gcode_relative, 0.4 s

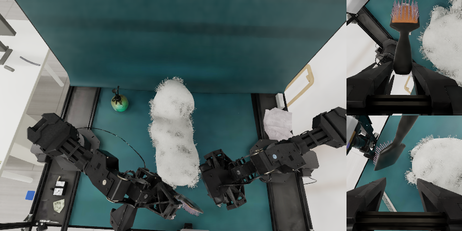R -174 -99 364, -18 49 -86, 91 41 5, 42. L -201 3 378, 5 -55 -83, 61 68 -41, 22. Camera -256 8 1010, 43 1 -90, 5 -100 2

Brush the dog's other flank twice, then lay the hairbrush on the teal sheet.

T1 G91 G1 X13.9 Y13.4 Z-10.1 A3.7 B-4.3 C6.5 S30.4
T2 G91 G1 X39.2 Y62.8 Z-9.7 A16.3 B10.9 C23.6 S0.0
